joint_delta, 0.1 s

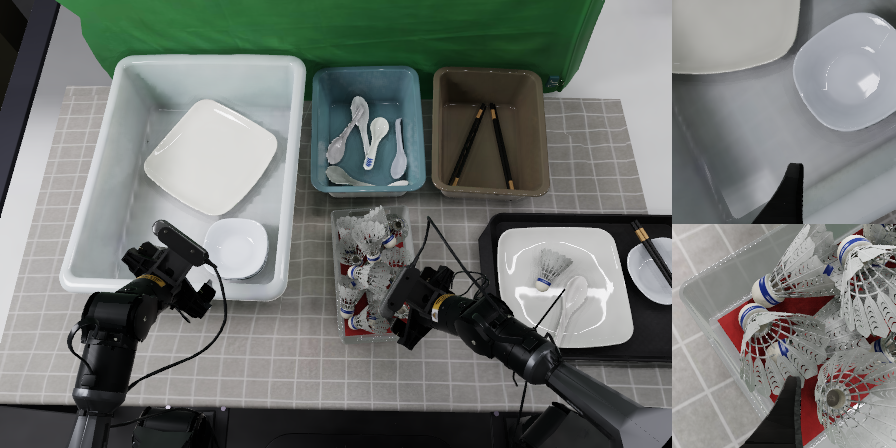R joints 42 72 -40 8 29 -24, 214 -78 122, 35 43 -83, 86 -50 10, 72. L joints -6 53 -52 0 60 33, 236 277 218, 53 -3 -84, -53 -79 -30, 78. Camera -16 -5 1016, 38 5 -92, 2 -100 -4

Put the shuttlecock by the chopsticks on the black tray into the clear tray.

R486406458457673538501 L500500500500500500501
